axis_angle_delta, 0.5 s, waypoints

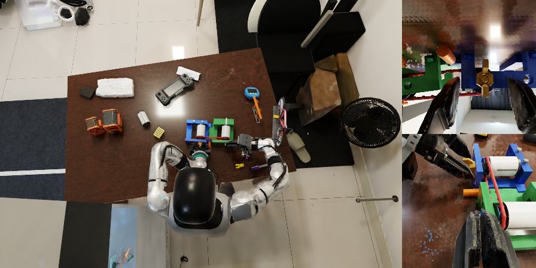R 277 -130 79, 13 92 -38, 99 -14 -1, 0. L 280 9 48, 74 1 -67, 8 99 10, 58. Camera 1 -12 1078, 31 2 -95, 1 -100 -1

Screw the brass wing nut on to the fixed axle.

right position: -0.1 0.2 0.0; rotation: 0.31 -0.08 -0.95 1.3
left position: -0.4 0.2 0.4; rotation: 0.55 -0.27 0.79 0.6; gripper: 5.8
